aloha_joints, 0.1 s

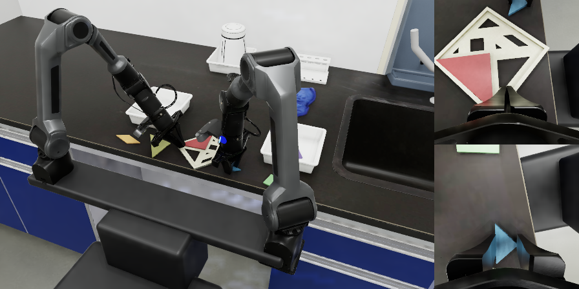R joints 42 112 -57 1 40 -37, 239 -93 14, -1 0 -100, -97 23 1, 27. L joints -21 109 -43 -69 32 -49, 264 83 28, 4 -56 -82, -100 0 -4, 0. Camera -515 -365 730, 72 30 -62, 39 -92 0
[-0.363, 1.895, -0.757, -1.202, 0.552, -0.855, 0.00, 0.740, 1.949, -0.992, 0.021, 0.689, -0.638, 0.32]

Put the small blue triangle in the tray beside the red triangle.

[-0.356, 1.910, -0.768, -1.202, 0.564, -0.849, 0.00, 0.741, 1.924, -1.102, 0.017, 0.789, -0.593, 0.28]
